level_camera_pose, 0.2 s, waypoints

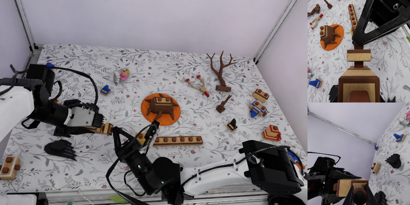R -23 549 329, -62 -12 78, 25 91 34, 17. L -99 557 343, 70 69 19, -11 36 -93, 31. Camera 699, 12 77 63, 99 -15 0
R494637332438488578525591534017 L475639336570569519489536407031

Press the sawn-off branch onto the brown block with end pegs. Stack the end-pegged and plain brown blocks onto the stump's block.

R494637333439488578525591534003 L475639336570569519489536407018
